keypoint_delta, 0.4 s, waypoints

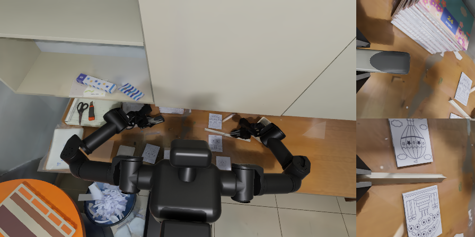R 406 1182 569, -62 76 18, 27 0 96, 10. L -149 1099 616, 57 76 32, 42 6 -90, 35. Camera 1209, 2 86 51, 100 -2 0

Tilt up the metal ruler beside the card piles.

R465503508502500508496500489 L458499498471498560494503492
